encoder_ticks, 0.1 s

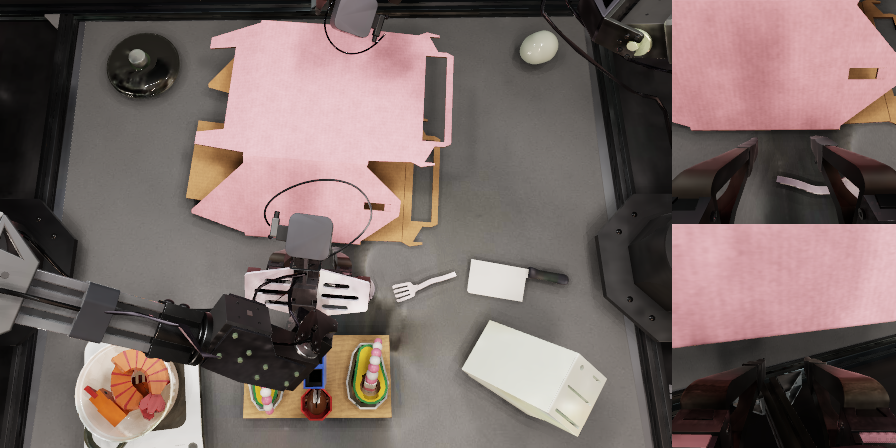R joints -43 42 -30 12 61 -133, 383 4 60, 4 35 -94, 7 93 35, 30. L joints -17 31 6 44 70 -122, 17 30 33, 64 -6 -77, -10 -100 0, 47. Camera -107 -8 698, 24 1 -97, -1 -100 -1
1561,2527,1703,2183,2747,540,30,1859,2400,2120,2547,2844,666,47

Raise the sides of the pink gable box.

1563,2522,1701,2182,2755,544,0,1863,2401,2131,2551,2838,663,48
